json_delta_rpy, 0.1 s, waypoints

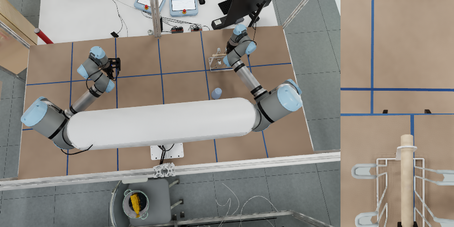R 628 -553 198, 0 -1 -100, -100 1 0, 16. L 489 346 303, 0 0 -100, -100 1 0, 50. Camera -160 -26 1645, 23 -2 -97, -9 -100 -1

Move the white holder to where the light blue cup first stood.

{"right": {"position": {"x": 2.3, "y": -7.1, "z": -2.2}, "rotation": {"roll": 0.1, "pitch": -0.1, "yaw": 0.3}, "grip": 0.00}, "left": {"position": {"x": -0.4, "y": 0.4, "z": -0.6}, "rotation": {"roll": 0.2, "pitch": 0.2, "yaw": 0.1}}}
